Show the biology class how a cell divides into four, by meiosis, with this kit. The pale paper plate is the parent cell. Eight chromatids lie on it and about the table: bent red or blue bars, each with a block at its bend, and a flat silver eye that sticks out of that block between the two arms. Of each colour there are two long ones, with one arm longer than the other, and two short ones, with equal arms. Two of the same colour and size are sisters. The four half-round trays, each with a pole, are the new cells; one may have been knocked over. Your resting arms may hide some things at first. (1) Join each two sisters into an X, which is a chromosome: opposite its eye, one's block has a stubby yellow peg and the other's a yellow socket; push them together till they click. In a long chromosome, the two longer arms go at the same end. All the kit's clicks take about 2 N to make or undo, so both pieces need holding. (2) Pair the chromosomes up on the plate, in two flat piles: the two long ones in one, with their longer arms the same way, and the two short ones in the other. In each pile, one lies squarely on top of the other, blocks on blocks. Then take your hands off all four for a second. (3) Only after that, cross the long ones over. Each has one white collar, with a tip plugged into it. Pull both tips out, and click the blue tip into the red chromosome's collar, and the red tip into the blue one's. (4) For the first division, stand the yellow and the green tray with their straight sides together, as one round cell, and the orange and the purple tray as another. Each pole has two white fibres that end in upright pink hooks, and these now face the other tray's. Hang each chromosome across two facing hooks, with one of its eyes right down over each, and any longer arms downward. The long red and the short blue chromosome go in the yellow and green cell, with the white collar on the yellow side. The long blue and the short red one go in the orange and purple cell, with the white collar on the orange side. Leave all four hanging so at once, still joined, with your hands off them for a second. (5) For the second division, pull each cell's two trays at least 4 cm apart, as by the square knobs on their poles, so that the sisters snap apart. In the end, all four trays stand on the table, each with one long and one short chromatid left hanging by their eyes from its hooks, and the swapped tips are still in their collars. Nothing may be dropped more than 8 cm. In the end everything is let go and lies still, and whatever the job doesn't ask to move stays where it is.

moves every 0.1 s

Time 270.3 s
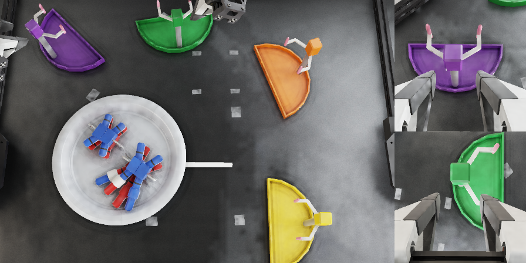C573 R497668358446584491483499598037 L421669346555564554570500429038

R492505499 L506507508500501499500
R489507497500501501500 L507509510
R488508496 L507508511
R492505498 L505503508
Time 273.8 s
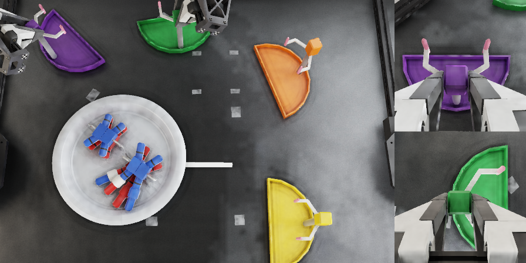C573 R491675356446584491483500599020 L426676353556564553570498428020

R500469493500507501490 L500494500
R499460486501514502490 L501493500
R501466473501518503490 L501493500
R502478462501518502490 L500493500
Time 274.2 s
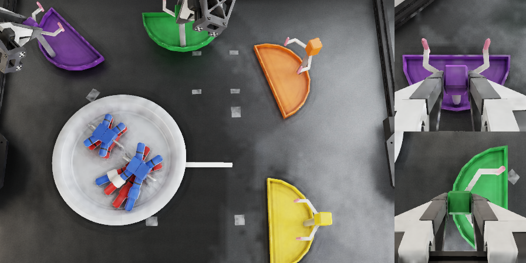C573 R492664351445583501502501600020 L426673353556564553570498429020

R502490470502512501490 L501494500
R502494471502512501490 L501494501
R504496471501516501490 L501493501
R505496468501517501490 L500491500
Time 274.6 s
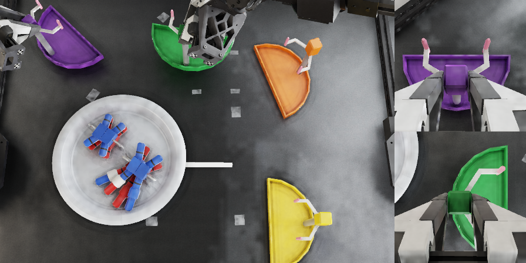C573 R494662340446583512523501597020 L426671353556564553570498429020

R503496465502514501490 L500490500
R503498466502513501490 L499491498
R503498470502513501490 L497490498
R504500471502513500490 L495490497
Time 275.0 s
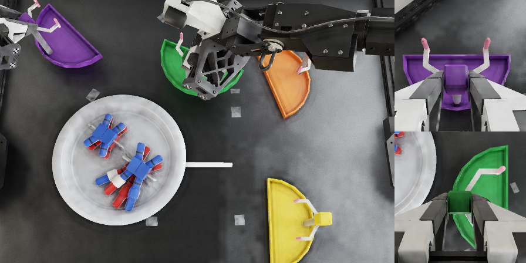C573 R496661328449583522542501591020 L426668352557563553569498428020

R503500470503513500490 L493489497
R505501468502514499490 L493489496
R505501465502515499490 L493490496
R505501463502516499490 L493490497
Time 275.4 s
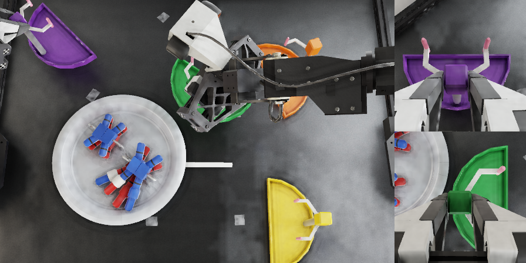C573 R499661316455583533560502580020 L424665349557563552569498428020

R506501462502517499490 L493491497
R503501474503511499490 L495493499
R501500474503512499490 L496494499
R501501471502516499490 L496493499
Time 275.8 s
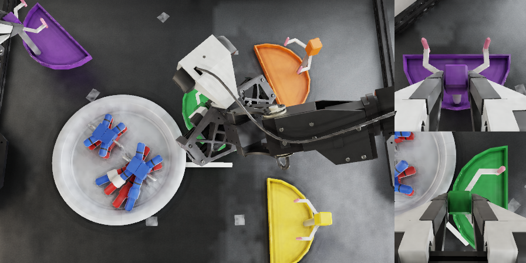C573 R502661305462583541575501566020 L422662348557564552569498427020

R499502475502513499490 L496494500
R499503469502512499490 L495495500
R501504467502516499490 L495494499
R500503476502513499490 L496495500
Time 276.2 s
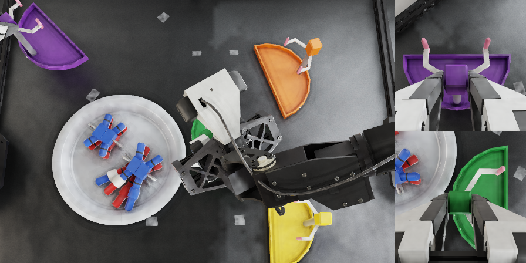C573 R504661294471583547586500551020 L421661347557564552569499427020

R500504470502512500490 L497495501
R501505468502516500490 L497495500
R500504474502513499490 L497495501
R500506469502513499490 L496496501
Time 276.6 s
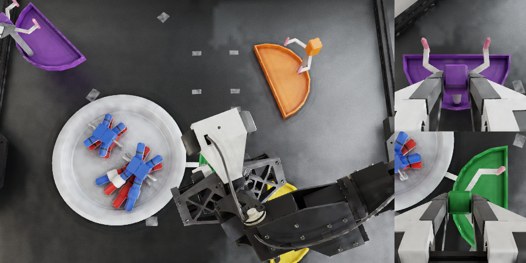C573 R506662283480583552593500536020 L420659346557564552569499427020

R501509467502517499490 L496495501
R501509474502513499490 L497496501
R502512472502512499490 L497497501
R502515474502514500490 L498496501
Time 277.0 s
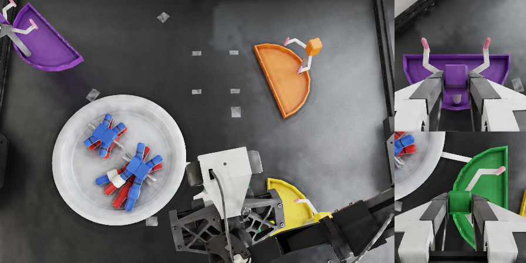C573 R508665274490583554598500518020 L419658345557564552569499427020

R501515477502514500490 L497496501
R502515480502511500490 L497496501
R503514485502509499490 L497497501
R504513490502508499490 L498497502
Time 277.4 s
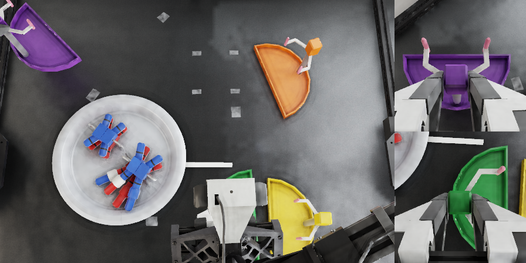C573 R510669267499583555600499504020 L419658345557564553569499427020

R503511492501507500490 L498497503
R501508495502504500490 L499497503
R500507497 L498498502
R502508498 L498498502
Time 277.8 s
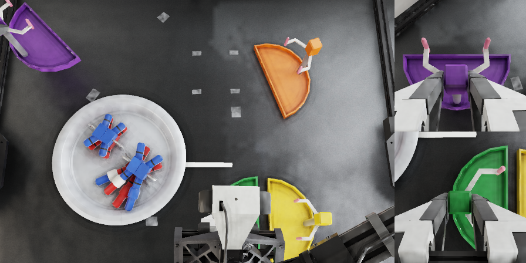C573 R512671266501583555600499499020 L418657344557564552569499427020

R502509499 L498498502
R504511501 L498498502
R505509501 L498498502
R503506501 L498498503
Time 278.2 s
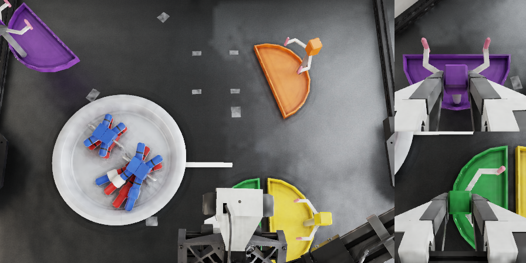C573 R513673265502583555600499498020 L418657344557564553569499427020

R501503500 L499498503
L499499503
L500498503
R499501501
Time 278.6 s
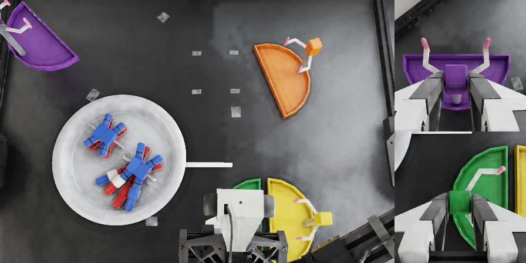C573 R513674265502583556600499499020 L418656344556563553569499428020

R499500501
R499501502
R500501502
R500502501
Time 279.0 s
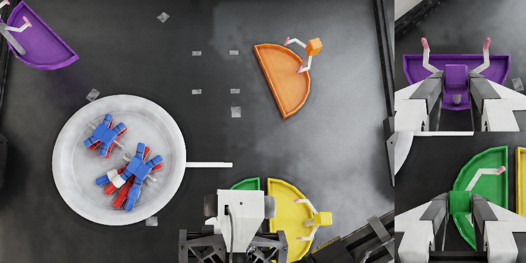C573 R513673265501583556600500499020 L418656345556563553569499428020

R501502500
R500502501
hold
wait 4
R503501500
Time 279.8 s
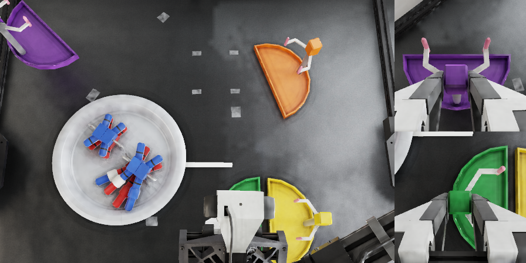C573 R513674266501582557600499499020 L418656345556563553570499428020

R506501499
R508500498
R508497497499500502490
R509498497
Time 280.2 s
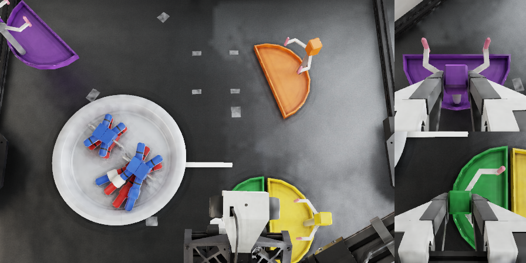C573 R516675266502582558600499498020 L418656345556563553570499428020

R509499497
R509499497
R508499497
R506499497
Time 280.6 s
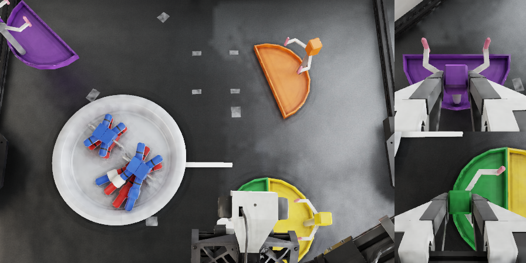C573 R518675266501582558600500498020 L418656345556563553570499428020

R505500497
R503500498
R502501497
R502501497
R502501497
R502501497499500500519
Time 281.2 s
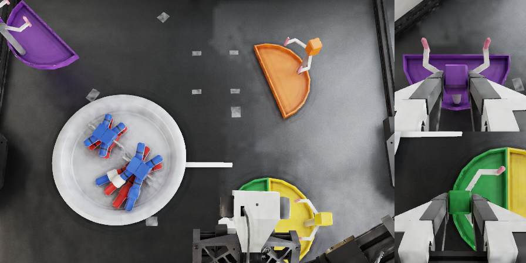C573 R518675266501582557600500498021 L418656345556563553570499428020

R502501497499500500519
R502500497499500500515
R501499499
hold
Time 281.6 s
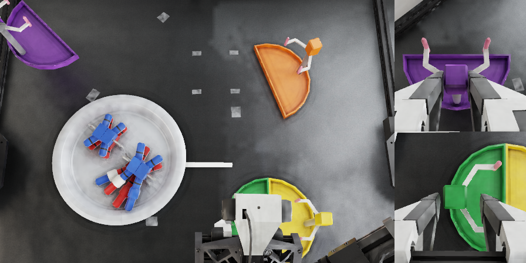C573 R519676265501582557600500499037 L418656345556563553570499428020

R499499502
hold
R499499502
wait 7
R500492495
R500484490
R498477485500495503500
R497474480499490505500
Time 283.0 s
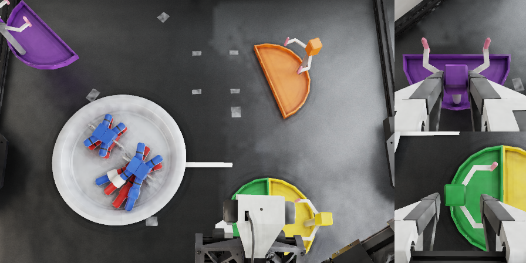C573 R519671263499582557600501500037 L418656345556563553570499428020

R497474480499484508500
R497477482499480510500
R499480489501478511500
R500481494502478511500
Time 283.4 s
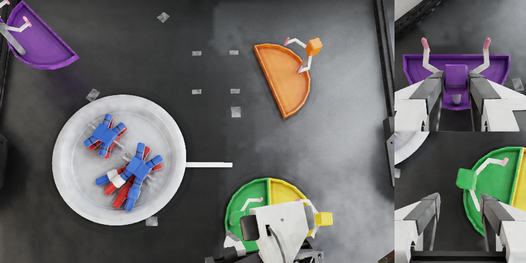C573 R518663259477581554597513522037 L418656345556563553570499428020

R503486504503477509500
R507491512504477508500
R509496518506477507500
R509498520506477506500
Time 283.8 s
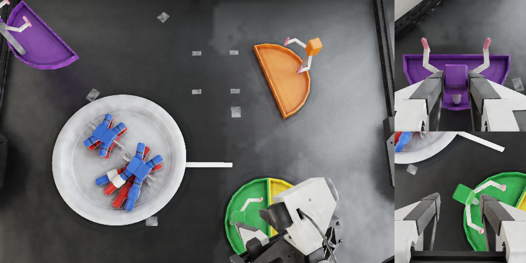C573 R521659264456576548586521547037 L418656345556563553570499428020

R510500520506476506500
R510502521507477505500
R510502525507477506500
R511503527507478506500
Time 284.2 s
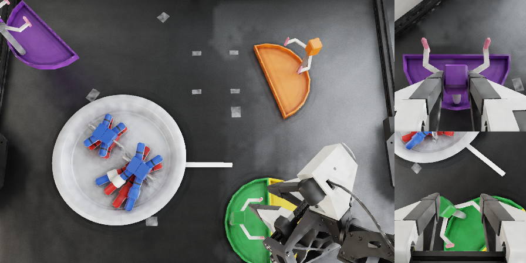C573 R525658272437569537567523570037 L418656345556563553570499428020

R512503529507478506500
R513504529508478506500
R514505532509479506500
R516506534510480506500
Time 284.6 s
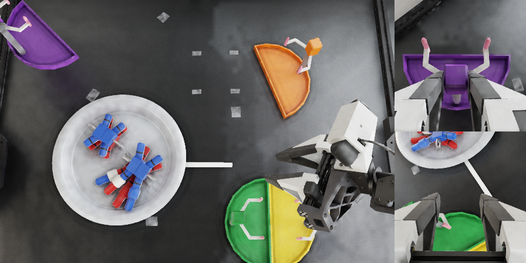C573 R530657284423559524545523586037 L418656345556563553570499428020

R512508524508486503500
R512509524509489502500
R513509527510488502500
R514508531511489502500
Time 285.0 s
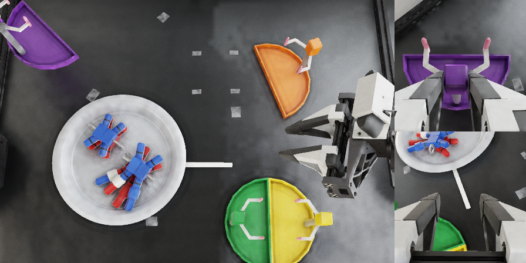C573 R535656294416551518530517594037 L418656345556563553570499428020

R515508534512492500500
R516509533513492498500
R515509531512494497500
R515510533511495494500
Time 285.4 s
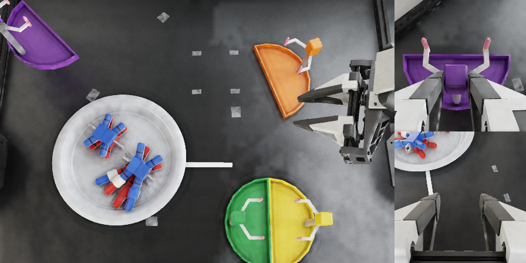C573 R541656306413547518522502598037 L418656345556563553570499428020

R516510533511495492500
R515510530509496491500
R515511531507496488500
R515509533507494487500
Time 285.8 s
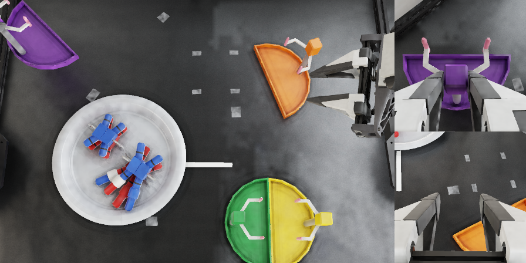C573 R547658317417552520516487598037 L418656345556563553570499428020

R513505534506494487500
R513505536503493486500
R513506536500490484500
R510505530498492487500
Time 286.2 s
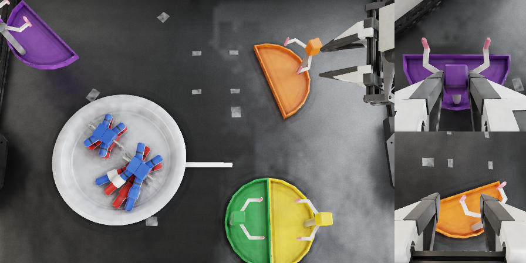C573 R553659328425564517504479598037 L418656345556563553570499428020

R509506528495490487500
R508506525494488488500
R507506523494491490500
R505507520494492491500
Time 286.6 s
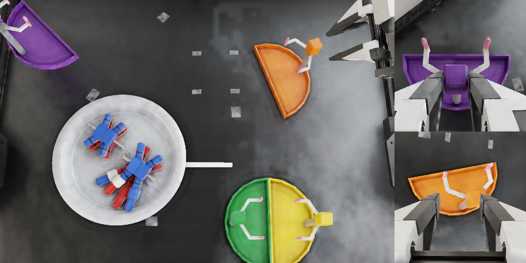C573 R557661336434575505489483598037 L418656345556563553570499428020

R503507517494491492500
R503508516493491493500
R502507515494493495500
R499504510495496497500
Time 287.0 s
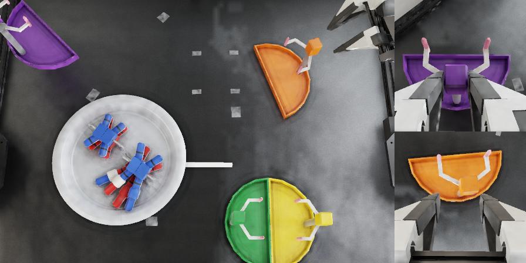C573 R559663340441580496478489597037 L418656345556563553570499428020

R498504507495496498500
R498506507495495497500
R499508507494494497500
R498508507494493497500
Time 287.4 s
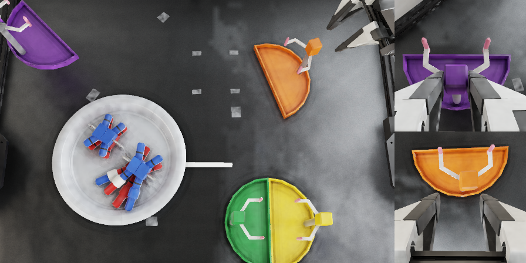C573 R560665341445583488472494596037 L418656345556563553570499428020

R498508507494494497500
R497505507495497498500
R497503504496499500500
R496502504
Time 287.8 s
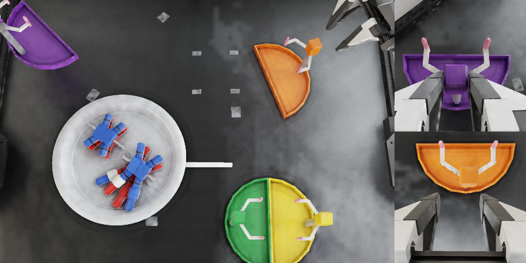C573 R560666341448584484467498595037 L418656345556563553570499428020

R496502504
R496502503
R496502503
R497500503
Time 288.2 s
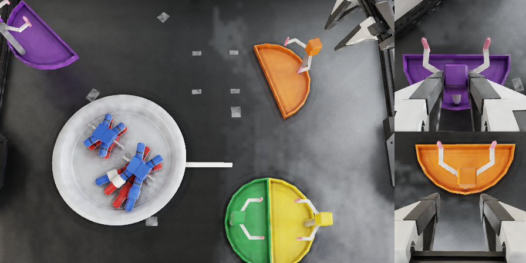C573 R560666342448583483468499595037 L418656345556563553570499428020

R498500502
hold
hold
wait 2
R496504500
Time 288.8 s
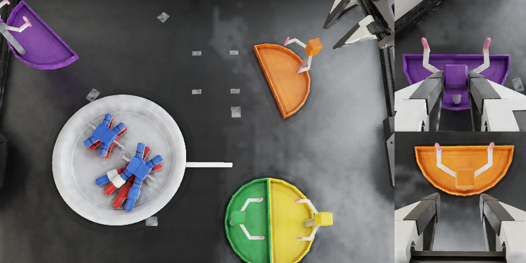C573 R559666342447583482468500595037 L418656345556563553570499428020

R493508500
R490510500501499501500
R489511498
R490512496
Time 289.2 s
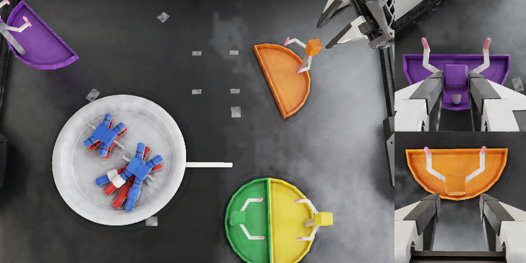C573 R557669344446583484468498595037 L418656345556563553570499428020

R492513493
R494512493
R495511493
R496511492
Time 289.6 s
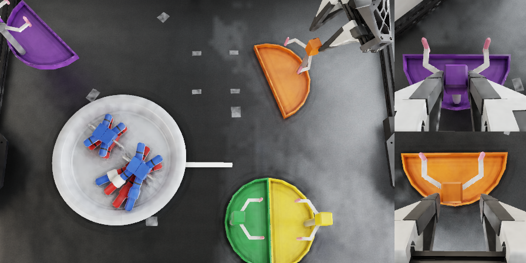C573 R555672344446582484468498595037 L418656345556563553570499428020

R497508492
R497508492
R498508493
R498507493499499500495
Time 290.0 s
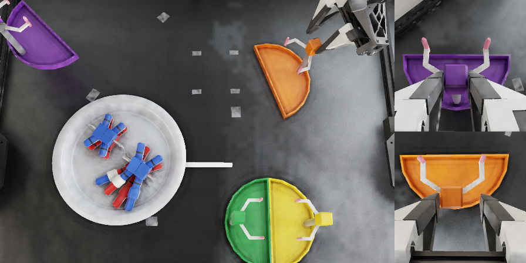C573 R553673344446582484468497595036 L418656345556563553570499428020

R499505493499499500495
R500505493
R500504494
R501504493
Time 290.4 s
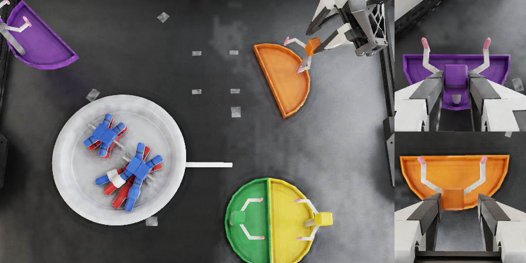C573 R553673343445582484468498595033 L418656345556563553570499428020

R500503494
R500502494499499499492
R500501496499499499492
R500500499500500500495
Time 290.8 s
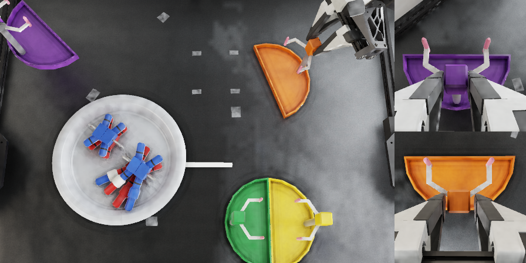C573 R553674342446582483467498594026 L418656345556563553570499428020

hold
hold
hold
R500500500500500500474
R500500500500500500474
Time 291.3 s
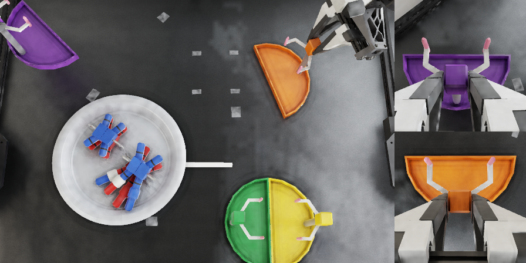C573 R553674342446582483467499594020 L418656345556563553570499428020

R500499500500500500481
R500499500500500500481
R500500500500500500481
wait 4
R501491500
R500481500
R490480494501494500490
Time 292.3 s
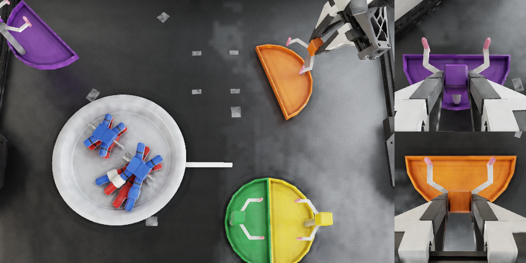C573 R554672341447583481467500594020 L418656345556563553570499428020

R481483491502489500490
R479488489502488500490
R482496492501490500490
R485502495501492500490
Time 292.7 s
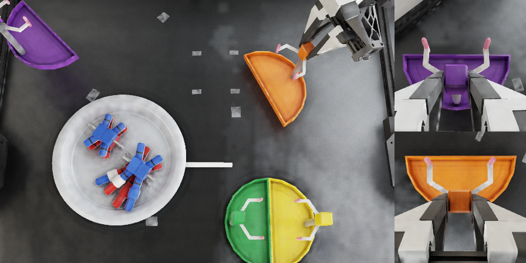C573 R548669336450583475456500590020 L418656345556563553570499428020

R486504497501494500490
R488503497501494500490
R491504500501496501490
R495505503
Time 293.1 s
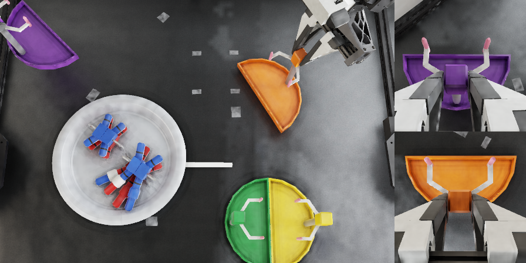C573 R545671334452583472451501587020 L418656345556563553570499428020

R496506504
R497507504
R498507502
R499505501
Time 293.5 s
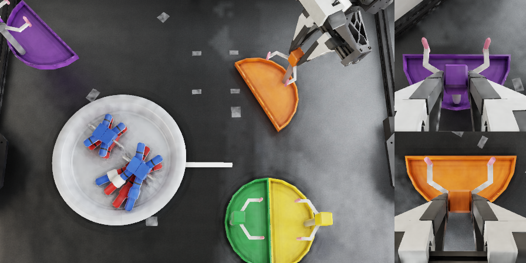C573 R545673335451583473451499587020 L418656345556563553570499428020

R499503501
R499502500
hold
hold
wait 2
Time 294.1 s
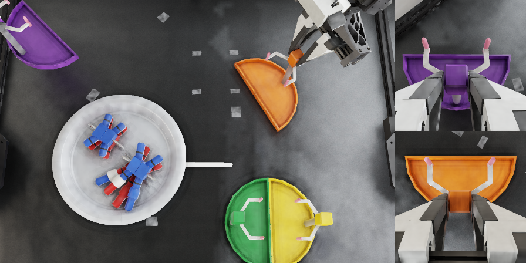C573 R545673335451583473451499587020 L418656345556563553570499428020

hold
R500502500
R500503500
R500504500
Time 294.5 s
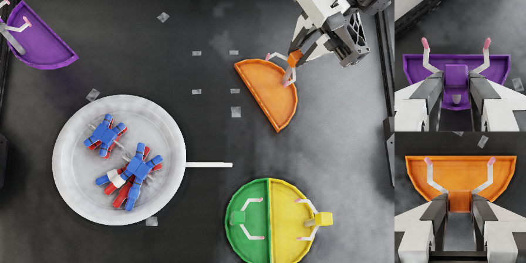C573 R544674335451583473451499587020 L418656345556563553570499428020

R499504500
R500503500
hold
R501502500500500499519
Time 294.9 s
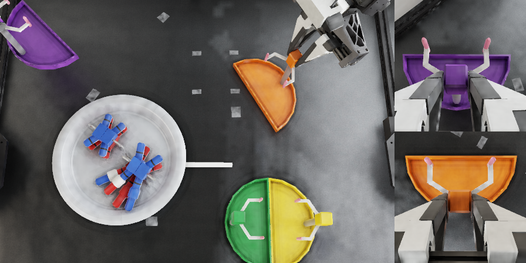C573 R544674335451583473451499587021 L418656345556563553570499428020

R501502499500499499519
R501502500500500499515
hold
hold
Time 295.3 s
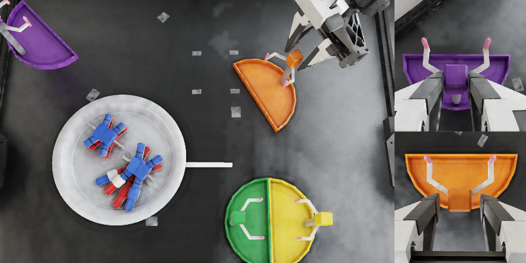C573 R544675335451583473451499587037 L418656345556563553570499428020

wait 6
R502496501 L509501497
R504494502 L517501494500501500490
R505490503 L527501490500504501490
R506486505 L530502489501504502490
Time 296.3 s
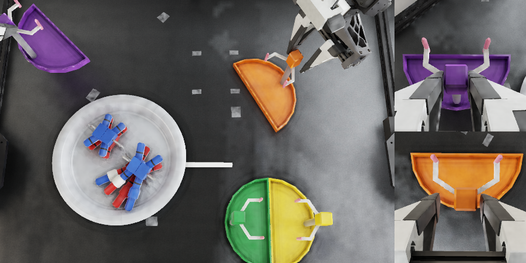C573 R546674334453583471449501586037 L424656343557563552569496428020

R507483509 L530503489501504502490
R508481511 L530502491502504503490
R509478507501499502500 L527500493503503502490
R509475502501498503500 L527498494504504502490
